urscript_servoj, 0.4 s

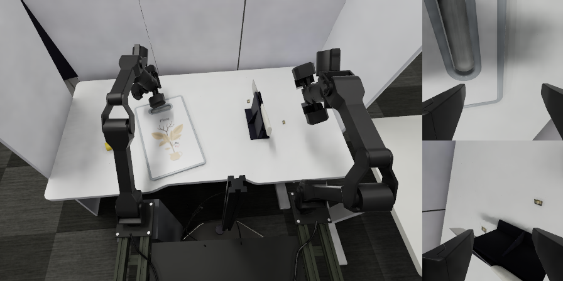R joints -3 71 68 -51 0 73, 323 -305 229, 58 -2 -81, -79 -27 -56, 50. L joints -4 134 123 -63 15 -108, 515 214 71, 24 -27 -93, 95 24 18, 65. Camera -163 26 840, 48 -2 -88, -7 -100 -2
servoj([-0.0438, 1.2371, 1.1838, -0.8903, -0.0036, 1.2682]) # right
rq_move(106) # right
servoj([-0.0666, 2.3380, 2.1411, -1.1017, 0.2553, -1.8898]) # left
rq_move(62) # left

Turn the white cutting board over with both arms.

rq_move(107) # right
servoj([-0.0844, 2.3897, 2.1732, -1.1143, 0.1761, -1.9227]) # left
